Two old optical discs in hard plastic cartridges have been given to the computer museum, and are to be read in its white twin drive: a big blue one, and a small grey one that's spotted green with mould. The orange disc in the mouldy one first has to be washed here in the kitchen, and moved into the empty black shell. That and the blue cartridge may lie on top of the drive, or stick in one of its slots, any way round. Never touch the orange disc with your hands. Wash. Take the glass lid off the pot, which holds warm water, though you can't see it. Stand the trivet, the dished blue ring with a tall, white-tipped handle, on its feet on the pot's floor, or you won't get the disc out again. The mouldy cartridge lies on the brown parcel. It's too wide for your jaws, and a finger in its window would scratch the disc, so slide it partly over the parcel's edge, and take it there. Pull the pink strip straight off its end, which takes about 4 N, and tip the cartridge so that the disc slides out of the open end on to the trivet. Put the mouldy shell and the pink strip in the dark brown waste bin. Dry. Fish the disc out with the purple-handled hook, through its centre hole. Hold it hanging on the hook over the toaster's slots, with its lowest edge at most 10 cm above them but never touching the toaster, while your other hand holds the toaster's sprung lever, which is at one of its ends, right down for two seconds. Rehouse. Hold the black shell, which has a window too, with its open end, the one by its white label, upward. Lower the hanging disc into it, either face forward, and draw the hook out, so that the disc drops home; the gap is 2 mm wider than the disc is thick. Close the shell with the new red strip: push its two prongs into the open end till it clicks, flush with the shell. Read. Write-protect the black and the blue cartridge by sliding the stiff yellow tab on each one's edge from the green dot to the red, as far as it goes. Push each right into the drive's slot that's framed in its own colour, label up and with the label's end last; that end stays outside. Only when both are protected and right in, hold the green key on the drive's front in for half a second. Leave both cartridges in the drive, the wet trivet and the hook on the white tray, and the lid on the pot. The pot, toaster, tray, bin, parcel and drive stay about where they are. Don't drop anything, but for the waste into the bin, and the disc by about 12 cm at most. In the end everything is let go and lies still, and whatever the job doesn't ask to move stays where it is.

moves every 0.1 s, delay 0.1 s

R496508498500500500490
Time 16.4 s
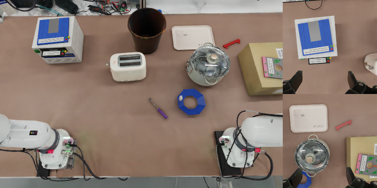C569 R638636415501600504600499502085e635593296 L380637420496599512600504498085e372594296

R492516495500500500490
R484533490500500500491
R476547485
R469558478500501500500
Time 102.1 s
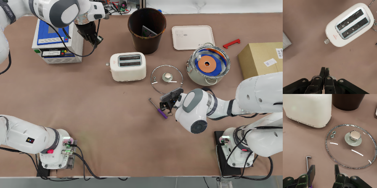C569 R535734333475576560587491548040e618592282 L442671381500600500587500451000e377592282

R507520447499485508500
R504519453497486507500
R496519466497489506500
R489522476496491506500
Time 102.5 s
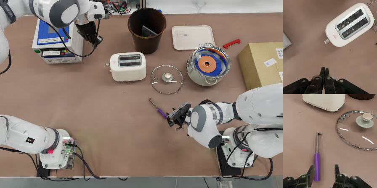C569 R542743316464576554579494561040e617593280 L442671381500600500587500451000e377592282

R481519489497494505500
R476518497498497505500
R475512500498498505500
R473505501498499506500
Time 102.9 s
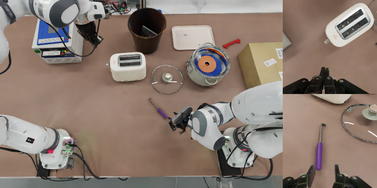C569 R544749312461577551575495566040e614594284 L442671381500600500587500451000e377592282

R474500501498499506500
R475497502499500506500
R476496503499500506500
R477496503499500506500
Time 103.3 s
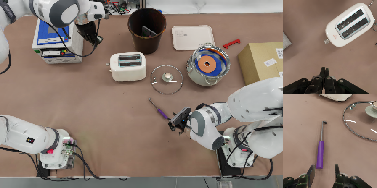C569 R543751312460577550575496566040e611595287 L442671381500600500587500451000e377592282

R480497502499500505500
R486500500499500503500
R493501498
R497501497
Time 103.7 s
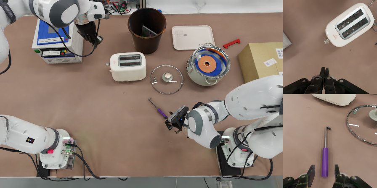C569 R537750313457576549575499566040e610595288 L442671381500600500587500451000e377592282

hold
hold
R502498501
R502498502
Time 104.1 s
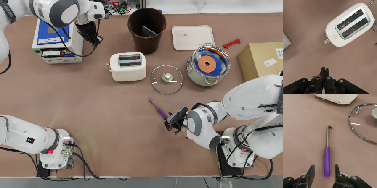C569 R537750312457576549575500566040e609595289 L442671381500600500587500451000e377592282

R502498501
R502498501
R502498501
R502498501
R502498501
R502498501
R502498501
R502498501
R502498501
R502498501
R502498501
R497503505
R493509508
R489515511
R487523512499502500500
R485528510498502499500
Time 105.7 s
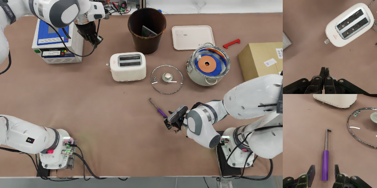C569 R536750315456574551575499567040e609596290 L442671381500600500587500451000e377592282

R484532508496502499500
R484532506496501498500e474524549
R485530506496501498500e478524548
R488525503496501498500
